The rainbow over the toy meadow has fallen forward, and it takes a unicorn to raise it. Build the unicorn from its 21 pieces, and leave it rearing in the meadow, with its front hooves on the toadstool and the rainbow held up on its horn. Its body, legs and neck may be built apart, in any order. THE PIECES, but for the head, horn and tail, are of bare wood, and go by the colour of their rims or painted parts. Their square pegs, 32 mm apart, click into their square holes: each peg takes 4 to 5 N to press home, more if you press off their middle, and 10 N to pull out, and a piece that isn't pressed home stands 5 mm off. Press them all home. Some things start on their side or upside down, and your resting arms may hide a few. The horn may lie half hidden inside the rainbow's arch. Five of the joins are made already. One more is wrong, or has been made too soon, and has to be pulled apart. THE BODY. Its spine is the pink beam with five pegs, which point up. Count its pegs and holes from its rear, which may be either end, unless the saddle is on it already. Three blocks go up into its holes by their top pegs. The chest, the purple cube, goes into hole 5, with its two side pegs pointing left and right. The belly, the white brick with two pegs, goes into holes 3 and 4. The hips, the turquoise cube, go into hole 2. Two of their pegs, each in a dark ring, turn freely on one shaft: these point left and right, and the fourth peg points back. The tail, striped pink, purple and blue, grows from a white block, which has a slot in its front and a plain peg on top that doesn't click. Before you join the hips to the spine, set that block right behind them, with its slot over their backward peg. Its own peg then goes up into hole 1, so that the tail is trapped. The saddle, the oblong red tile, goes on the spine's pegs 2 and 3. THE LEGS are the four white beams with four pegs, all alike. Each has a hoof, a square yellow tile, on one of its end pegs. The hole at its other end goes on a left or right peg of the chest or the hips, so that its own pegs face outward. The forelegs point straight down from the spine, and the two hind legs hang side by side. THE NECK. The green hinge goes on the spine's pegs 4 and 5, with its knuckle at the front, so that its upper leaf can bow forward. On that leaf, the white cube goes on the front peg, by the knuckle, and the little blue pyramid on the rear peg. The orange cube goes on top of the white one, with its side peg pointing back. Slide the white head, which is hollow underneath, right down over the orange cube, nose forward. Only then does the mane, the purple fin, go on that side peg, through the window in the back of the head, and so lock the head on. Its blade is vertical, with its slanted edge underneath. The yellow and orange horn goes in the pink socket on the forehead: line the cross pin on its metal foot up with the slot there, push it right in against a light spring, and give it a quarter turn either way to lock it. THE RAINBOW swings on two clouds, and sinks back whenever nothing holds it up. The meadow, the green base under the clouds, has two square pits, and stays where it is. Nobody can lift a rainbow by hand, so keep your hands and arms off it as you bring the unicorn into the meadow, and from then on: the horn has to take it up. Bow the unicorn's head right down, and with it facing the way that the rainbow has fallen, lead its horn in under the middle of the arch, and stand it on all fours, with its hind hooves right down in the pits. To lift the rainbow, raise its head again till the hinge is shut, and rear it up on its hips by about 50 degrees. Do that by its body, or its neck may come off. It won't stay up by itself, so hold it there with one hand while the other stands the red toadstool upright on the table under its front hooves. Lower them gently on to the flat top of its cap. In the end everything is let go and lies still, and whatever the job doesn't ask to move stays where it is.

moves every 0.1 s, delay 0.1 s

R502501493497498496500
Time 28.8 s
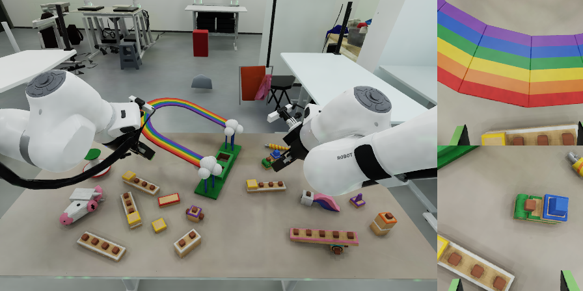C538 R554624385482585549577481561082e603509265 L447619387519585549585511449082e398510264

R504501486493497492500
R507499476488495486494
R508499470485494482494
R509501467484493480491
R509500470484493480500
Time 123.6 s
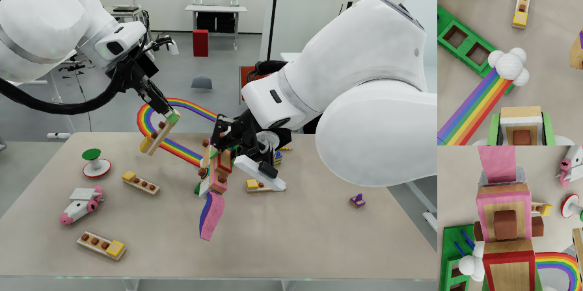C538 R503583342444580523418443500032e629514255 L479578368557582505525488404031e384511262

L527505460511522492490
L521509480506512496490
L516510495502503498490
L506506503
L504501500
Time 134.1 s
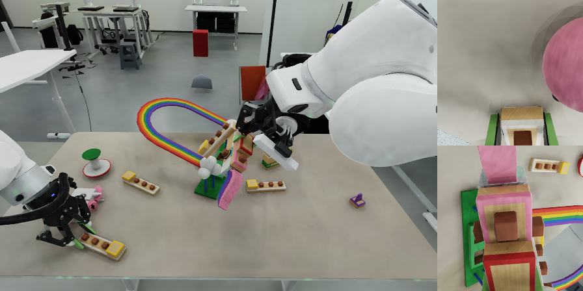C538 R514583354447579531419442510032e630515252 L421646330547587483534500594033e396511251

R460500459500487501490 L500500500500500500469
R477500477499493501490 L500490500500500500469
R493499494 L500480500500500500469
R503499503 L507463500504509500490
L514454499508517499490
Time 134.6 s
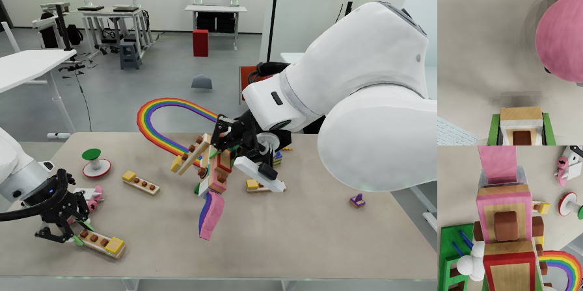C538 R503584342443579524419442500032e630514255 L421643331547586483534499594031e396512248

R500499498 L525458500513526497490
L529467499516532496490
L532473500517534496490
L531469500517534496490
L530468500517534496490e488506491
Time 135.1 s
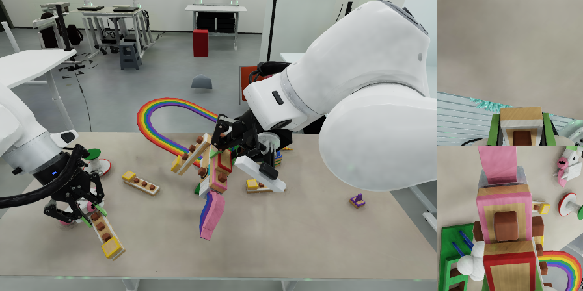C538 R503583342443579523419441500032e630514255 L435623331543589483578473557031e391517233

L530469500517534497490e488504495
L531470501517534497490
L531469500517535496490
L530469500517535496490
L530469500517534496490
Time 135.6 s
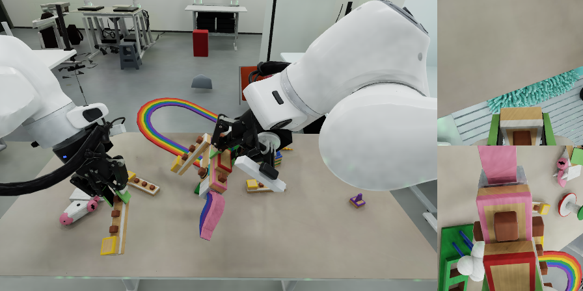C538 R503583342443579523419441500032e630514255 L452607331539591487590459486031e383519232

L530469501517534496490
L530470501518534496490
L530471502518534496490
L530471502517534496490
L530470503517534496490
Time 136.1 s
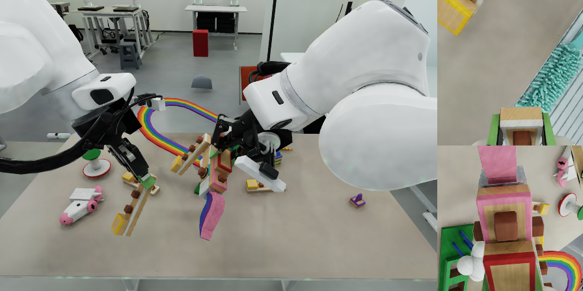C538 R503583342443579523419441500032e630514255 L469591331540592492556469423031e377519237

L531469504517534496490
L532476502515530497490
L533483502514527498490
L525497503508514499490
L517505502502503500490
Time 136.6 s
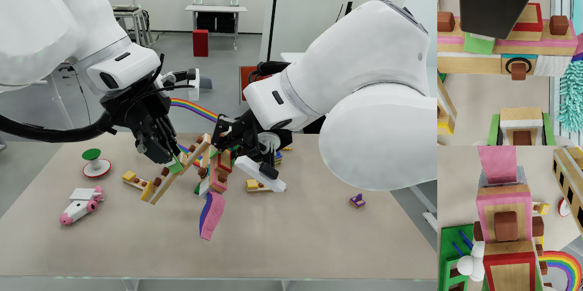C538 R503583342443579523419441500032e630514255 L484580331542591495506492401031e376516246

L505506501
L502500500
L499498501
L498498501
L498498500
L499498500
hold
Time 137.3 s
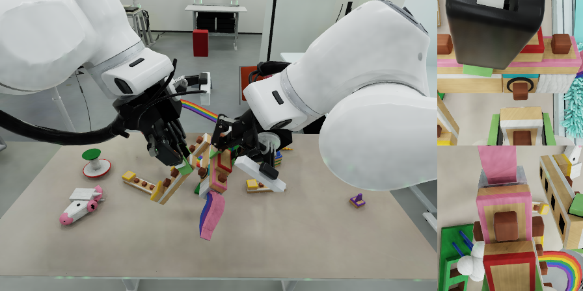C538 R503583342443579523419441500032e630514255 L489581331542591496503494400031e378515249

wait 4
L504503500501501500490
L509507500502502500490
L510507500
L507505501
L504502501
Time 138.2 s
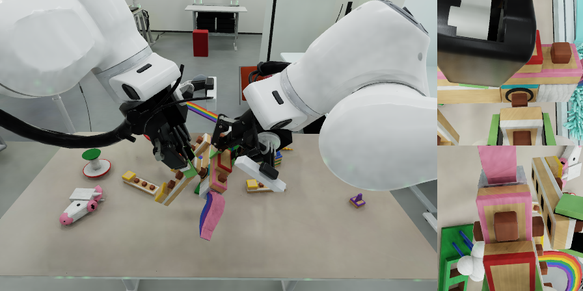C538 R503583342443579523419441500032e630514255 L491583331541591497502495400031e379514250

L505503500
L506504500
L507504500
L504502500
L503502500
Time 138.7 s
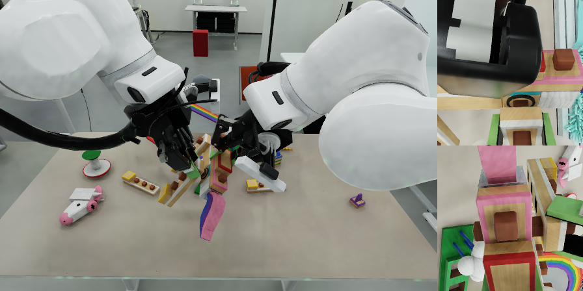C538 R503583341443579523419442500032e630514255 L493584331541591497502496400031e380514251

hold
hold
R498498500501500501490 L503502499
R497495501 L504504499
R497494501501500502490 L505506498
R496491501 L506507498
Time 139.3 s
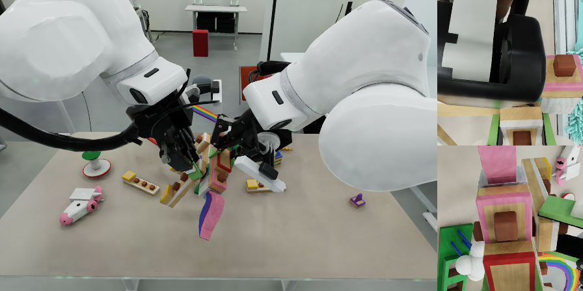C538 R502583342443579523419441500032e630514255 L493584331541591497502496400031e381514251

R497493501 L505506497
R497493501 L503505497
R497493501 L503505497
R497493501 L503505497
R499498500 L501502499
R501503499499500499490 L498500500
R501504499
R502504499
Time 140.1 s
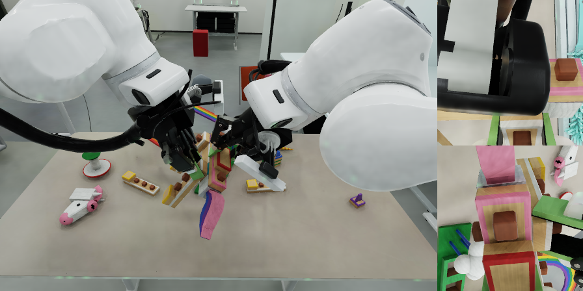C538 R502582342442578524419441500032e630515255 L494584332542591497502496400031e381513251

R502503500
R502503500
R502503500
R502504500
R502504500
R502503500
R502502500
R502502500
R502502500
R502502500
R502502500
R502502500
R502502500
R502502500
R502502500
R502502500 L500499501500499500522
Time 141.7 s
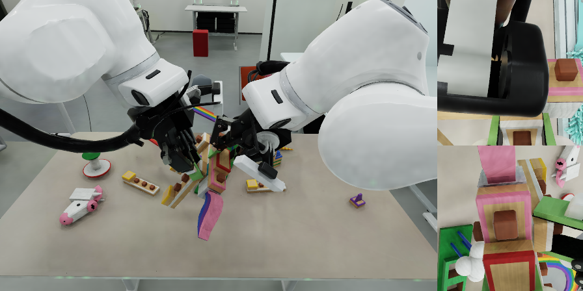C538 R502583341443579523419441500032e630514256 L494585331541591497502495400031e381513251

R502502500 L500499501500499500522
R502502500 L500499500500500500522
L501499499500500500516
R498498500 L498491499500500500508
L494481500
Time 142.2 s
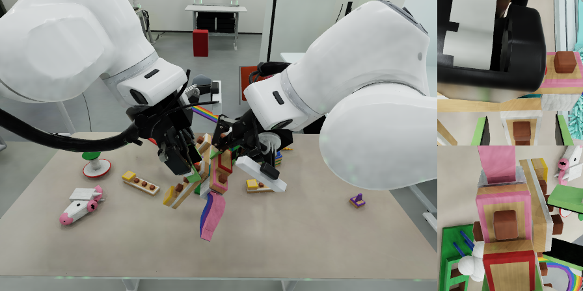C538 R503583342443579523419442500032e630515255 L493584332541591497502495400053e381513251

L486469501
L482463501
L489477501
L498494500
L503505500
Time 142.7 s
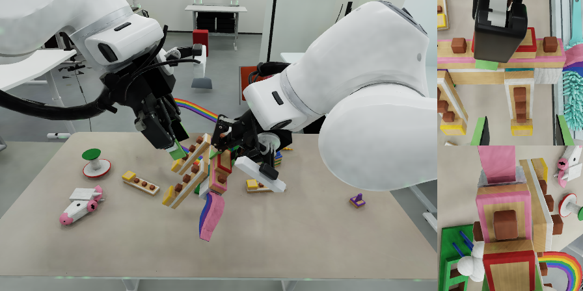C538 R503583342443579523419442500032e630514255 L487571332542591497502496400053e377515248

L503502501
hold
hold
hold
R513496501499503499490
R525492502498506498490
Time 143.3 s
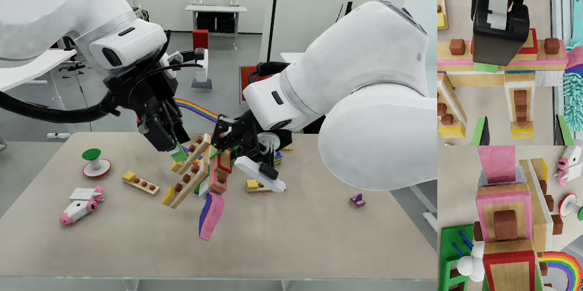C538 R503583342443579523419442500032e630514255 L488572332541591497502496400053e377515248

R548486502496511497490
R559484501495515496490
R565484502495516495490
R562484502494516494490
R560484503494516495490
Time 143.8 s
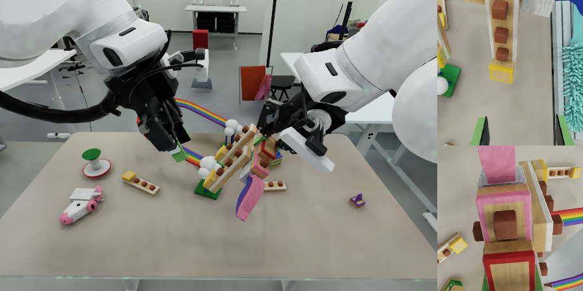C538 R529576344454584529419447525032e639523239 L488572332541591497502495400053e378515249

R561483504494515495490
R561483502494515495490 L508507505
R561484502494515495490 L517514511
R560482503494515495490 L531525521
R561483503494515495490 L538530526
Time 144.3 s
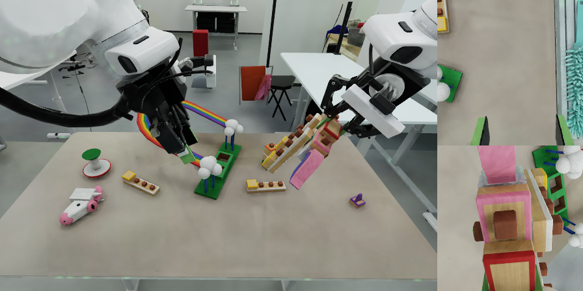C538 R557568346469590530425457550032e640530226 L491575334541591497503495400053e380514251

R561483502494516495490 L541533528500500502500
R560483502494516495490 L540532528500500503500
R560483502493515495490 L539530528501499508500
R559482503493515496490 L538530529501499512500
R559482503493515496490 L539530528501498516500
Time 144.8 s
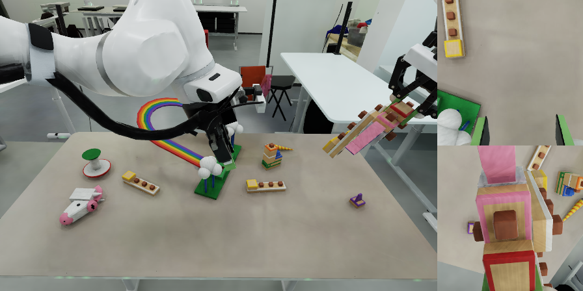C538 R592558348486595527443471577032e632530221 L513594349534594497504496400053e404511272

R560483502494515495490 L538530529501498517500
R547486501495511496490 L537530530501498517500
R533489502496508497490 L538529528501498516500
R514495500498504499490 L538529530501498513500
R505499499 L539528530501499510500
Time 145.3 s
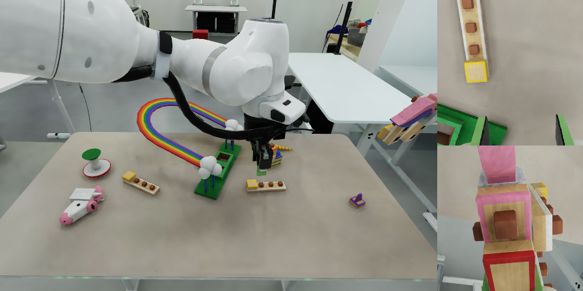C538 R616551350498598520460480589032e627525225 L533612363507600500508499400053e433524294

R498501498 L539529530500499505500
R499501498 L538529530
L536529527
R499500498 L533528525
L519521515
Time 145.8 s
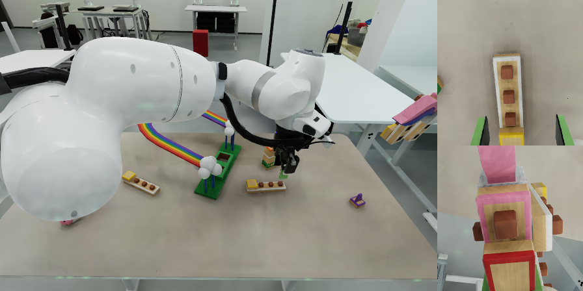C538 R617551349498598520460481590032e626525225 L553629377501600500509500400053e454548308

L505513507
L496501501
L497497501
hold
hold
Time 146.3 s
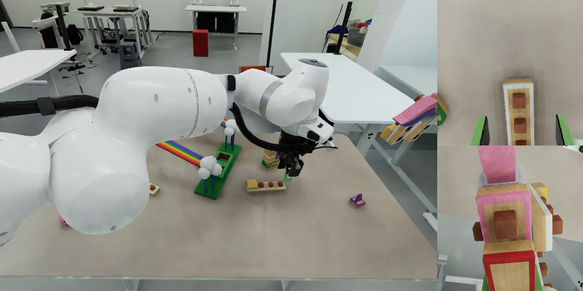C538 R616551349498598520460481590032e626525225 L556634379501600500509500400053e459558311

hold
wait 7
L500515500
L500530500
L501536500
L501529501
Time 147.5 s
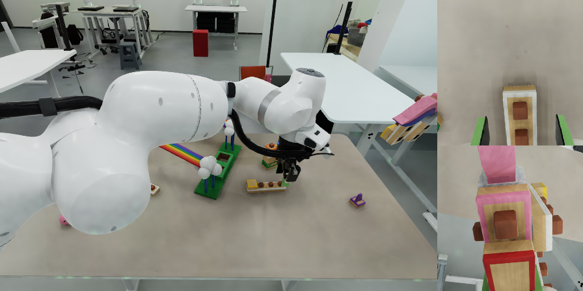C538 R616551349498598520460481590032e626525225 L556639379500600500509500400053e459559311

L500515501
L500511501
L501506500
L501502500
hold
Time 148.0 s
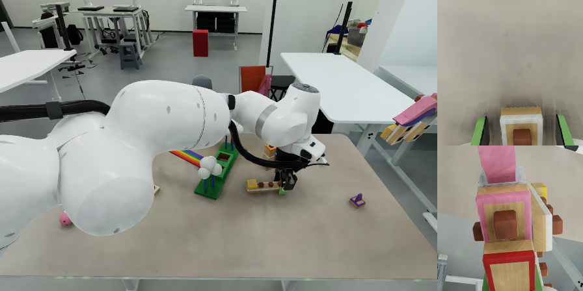C538 R616551349498598520460481590032e626525225 L556648379500600500509500400053e460561311

hold
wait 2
L501500500500500501460
L501500500500500501460
L501500500500500500460
L500501500500500500460
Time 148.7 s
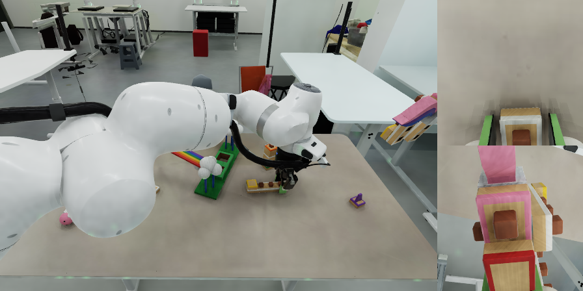C538 R616551349498598520460481590032e626525225 L556648379500600500509500400042e460562311

L499500500500500500466
L499500500500500500469
L499490500500500500469
L500479500500500500469
L497460495501499497490
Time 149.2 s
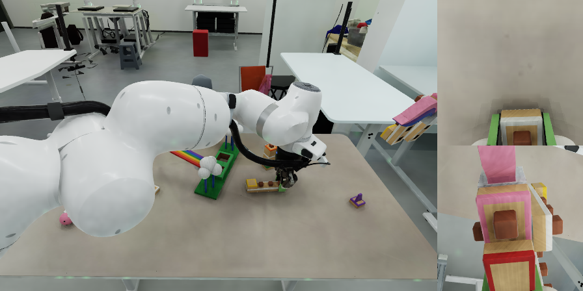C538 R616551349498598520460481590032e626525225 L556646380500600500509500400032e459559311

L495449490501497494490
L489444481503494488490
L486446477504493484490
R491505504495505501490 L484449474505492482490
R481510507490511502490 L483447473504492483490
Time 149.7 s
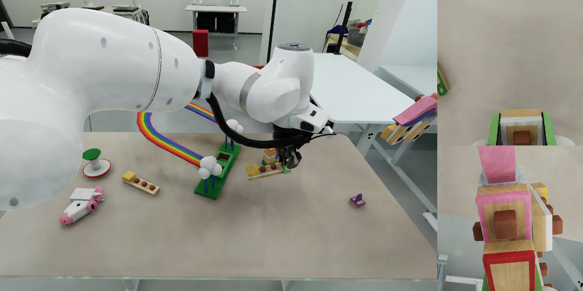C538 R616551349497598519461481590032e625524227 L553619373518598506518503402032e445535301

R465517515483519503490 L486447476504492483490
R457519518480524504490 L487448476505492483490
R454520518478525504490 L485448476505492483490
R455518518479525504490 L485446475504492483490
R455518517479525505490 L489450477504493482490
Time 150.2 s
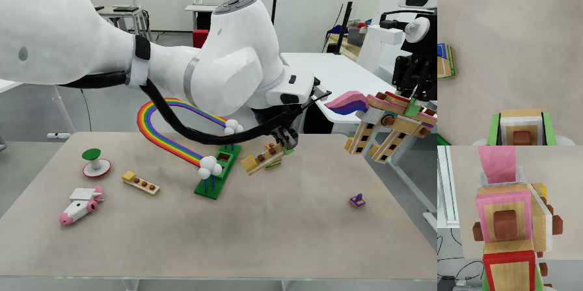C538 R597562356492599488499512599032e615513249 L545590361545587519534503406032e422515283

R455518517478526505490 L492455479505493483490
R455519518478526505490 L501483489503495490490
R454519518478525505490 L508505500501498497490
R454519517479525505490 L510511506
R454519517478526504490 L506501504
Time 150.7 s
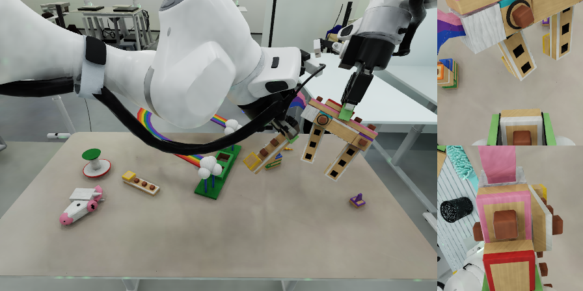C538 R572573365471586459539550577032e606510277 L544579355559576527542500409032e411511273

R454519518478526504490 L500495499
R453519518478525505490 L500498499
R463515515483520504490
R473511511488515503490
R488504503494508501490
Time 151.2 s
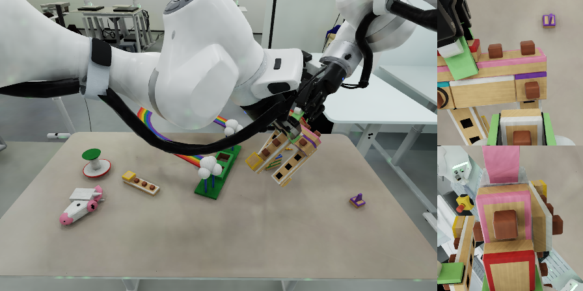C538 R551583373445566449558574533032e601514294 L544578355559576527542500409032e412511274

R496501500498503500490
hold
hold
hold
hold
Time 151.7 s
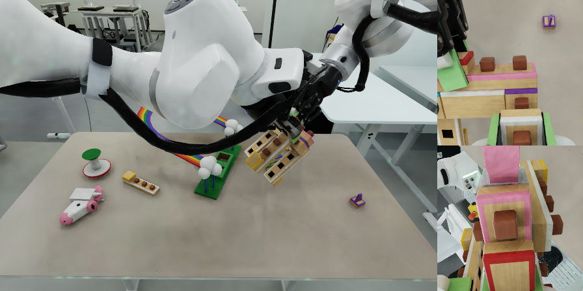C538 R549583374442564450559576528032e601514295 L545578355559576527542500409032e412511274

hold
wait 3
L504504501
L508509501499500501490
L508509502
L504504502
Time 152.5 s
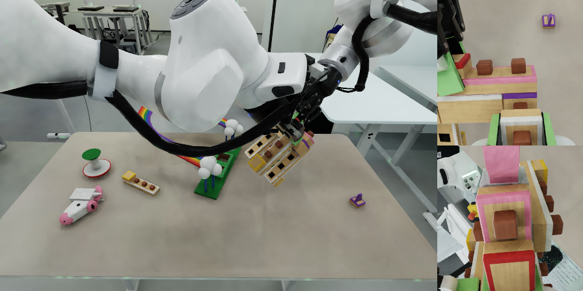C538 R549584374442564449560575527032e601514295 L547581355558577527542500409032e413512276

L501501501
L502503500
L503504501
L503504501
L502502500
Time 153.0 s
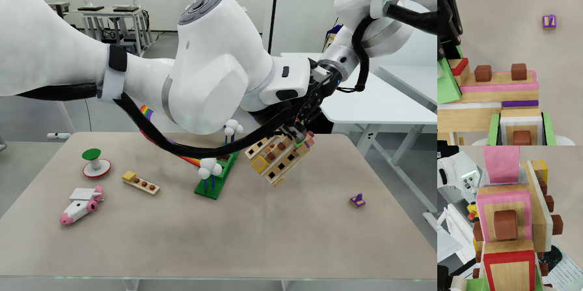C538 R549584374442564449560575527032e601514295 L548582356558577527542500409032e415512277

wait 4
R499498500 L500502500
R498498499 L500505500
R497497498 L501507499
R497496498500499501490 L501509499500501501490
R496495497 L501510499
R496495498 L501510499499500502490
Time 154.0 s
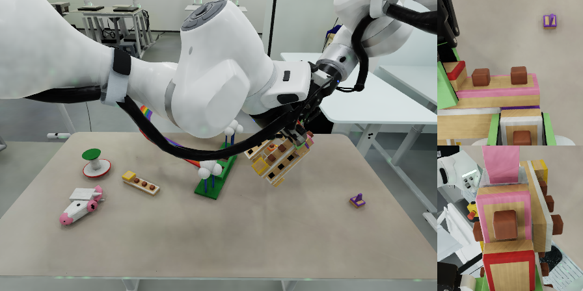C538 R548584373443564449559575528032e601514295 L549584356558577527542500409032e416513278

R496495498 L501509499
R496494498 L500508499
R496494498 L500507499
R496494498 L500507499
R498496500 L499501499500500500490
R501499501499501500490 L499494500501500499490
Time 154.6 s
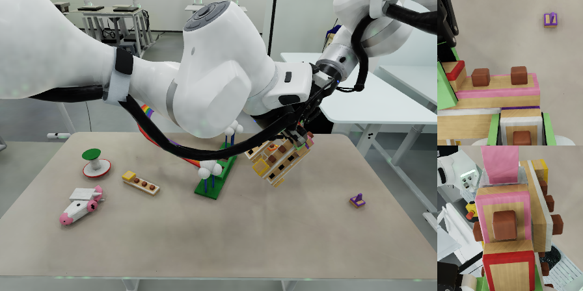C538 R548584373443565449559575529032e601514295 L549584357557577527542500409032e417513278

R502501501 L499496500
R502504501
R502505501
R502505501
R502505501
R502504502
